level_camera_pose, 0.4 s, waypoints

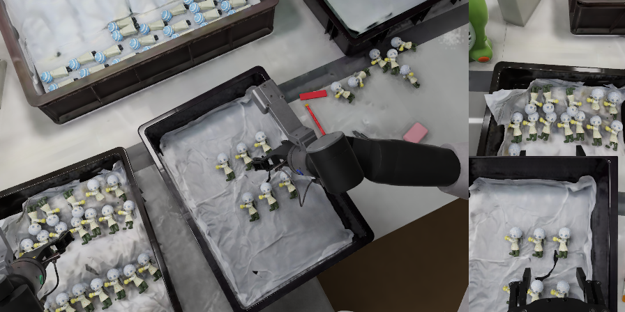R 77 841 273, -27 91 33, 85 6 53, 63. L -351 822 83, -21 90 39, 88 0 48, 70. Camera 961, 0 95 30, 100 0 0
R519710318473591533585506553063 L412705271479590539588500548070

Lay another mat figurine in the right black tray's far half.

R517704314472590534583506555070 L412705271479590539588499548070
